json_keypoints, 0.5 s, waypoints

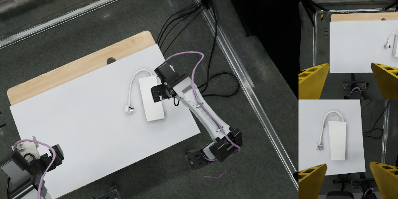R 320 -210 194, 17 3 -98, -14 -99 -6, 94. L 278 321 315, 47 -1 -88, 0 -100 1, 94. Camera 125 -34 1295, 18 -8 -98, -42 -91 0
{"right": {"points": [299.6, -214.3, 312.1, 328.3, -153.8, 197.2, 312.4, -267.0, 190.7]}, "left": {"points": [221.1, 322.6, 421.2, 277.8, 263.9, 316.3, 278.0, 378.3, 314.7]}}

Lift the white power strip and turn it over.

{"right": {"points": [339.4, -164.4, 253.7, 354.4, -101.1, 137.7, 327.6, -212.1, 130.2]}, "left": {"points": [221.1, 322.6, 421.2, 277.8, 263.9, 316.3, 277.9, 378.2, 314.7]}}
